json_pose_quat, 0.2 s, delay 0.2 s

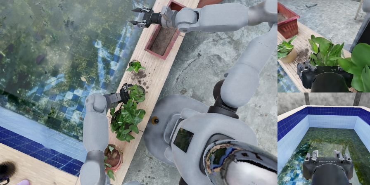R 496 -447 240, 87 7 -48, 8 -100 0, 55. L 322 -116 47, -52 -48 -71, -67 74 0, 94. Camera 279 -39 1370, 3 -6 -100, -92 -39 0
{"right": {"position": [0.496, -0.447, 0.240], "rotation": [0.022, -0.860, -0.034, -0.509], "gripper": 0.055}, "left": {"position": [0.322, -0.116, 0.047], "rotation": [0.357, 0.333, -0.861, 0.140], "gripper": 0.094}}

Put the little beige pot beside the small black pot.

{"right": {"position": [0.496, -0.447, 0.241], "rotation": [0.022, -0.859, -0.033, -0.510], "gripper": 0.054}, "left": {"position": [0.341, -0.117, 0.144], "rotation": [0.352, 0.361, -0.850, 0.153]}}
